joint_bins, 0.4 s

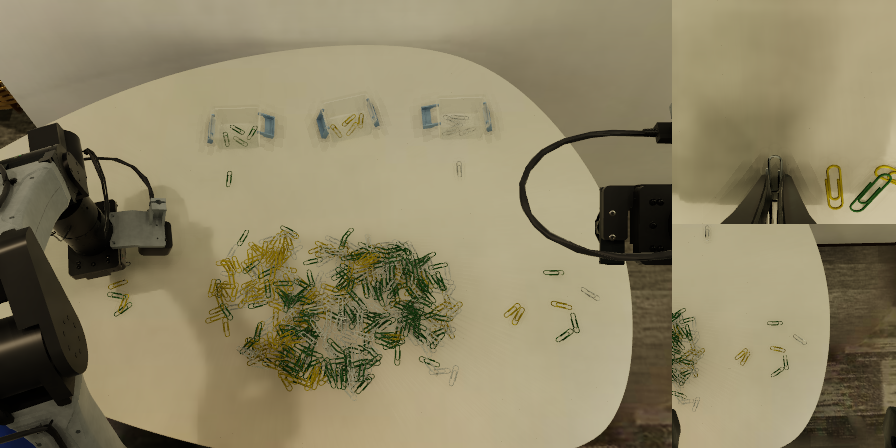R joints -14 78 98 -85 -5 -12, 273 -281 293, 43 -1 -90, -1 -100 0, 98. L joints 19 117 82 -54 -1 96, 354 354 13, 0 1 -100, -98 -22 0, 7. Camera 3 -5 853, 44 4 -90, 2 -100 -4

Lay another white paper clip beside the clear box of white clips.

128 128 128 128 128 128 255 121 119 156 95 137 103 11
